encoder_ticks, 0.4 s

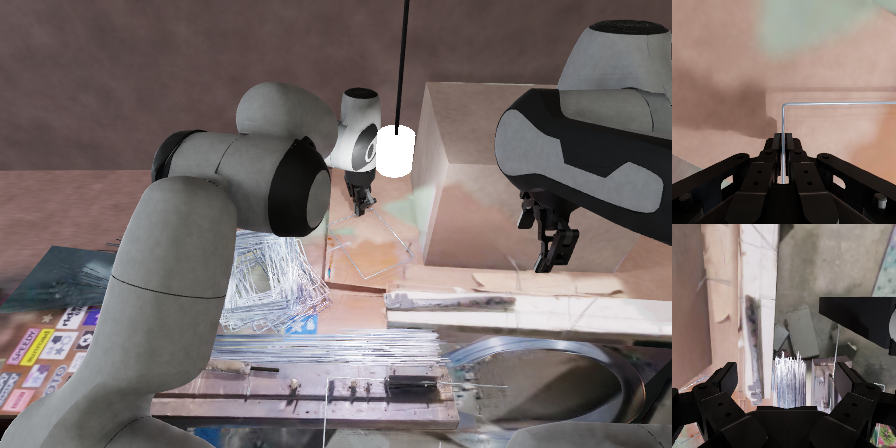R joints -1 -41 0 -153 -1 113 45, 335 -257 313, 3 -2 -100, -100 1 -3, 85. L joints -19 48 -1 -80 2 129 -4, 699 7 71, 3 0 -100, -87 -48 -3, 4. Camera -122 22 792, 73 4 -69, 3 -100 -3
2039,1576,2053,309,2039,3334,2565,85,1836,2591,2040,1142,2066,3517,2000,4

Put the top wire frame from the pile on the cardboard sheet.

2039,1576,2053,309,2039,3334,2565,85,1820,2622,2055,1173,2079,3519,1974,0
